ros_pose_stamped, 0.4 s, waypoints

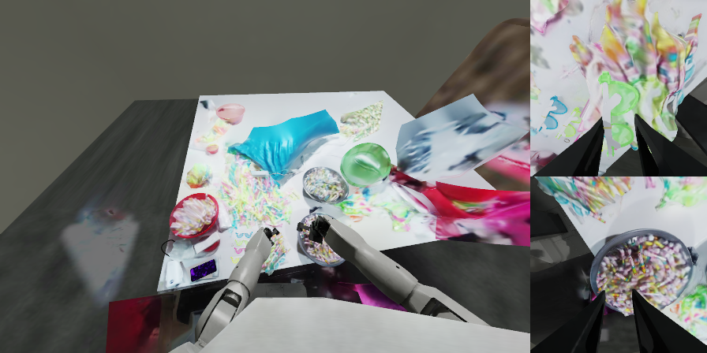R 394 -209 262, 0 0 -100, 95 -31 1, 36. L 390 66 96, -1 0 -100, -78 -63 1, 39. Base. Camera 159 59 1157, 60 1 -80, 0 -100 -1
right_pose: {position: {x: 0.3939, y: -0.2088, z: 0.2619}, orientation: {x: 0.810, y: 0.587, z: 0.000, w: 0.003}}
right_gripper: {position: 0.0355}
left_pose: {position: {x: 0.3904, y: 0.0663, z: 0.0963}, orientation: {x: 0.903, y: -0.429, z: -0.003, w: 0.002}}
left_gripper: {position: 0.0392}
base: {forward: 0.0000, left: 0.0000, turn_left: 0.000}

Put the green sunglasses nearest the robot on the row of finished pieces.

right_pose: {position: {x: 0.3934, y: -0.2095, z: 0.2624}, orientation: {x: 0.810, y: 0.587, z: 0.003, w: 0.006}}
right_gripper: {position: 0.0365}
left_pose: {position: {x: 0.3924, y: 0.0663, z: 0.0863}, orientation: {x: 0.903, y: -0.429, z: -0.001, w: 0.001}}
left_gripper: {position: 0.0000}
base: {forward: -0.0003, left: -0.0004, turn_left: -0.001}
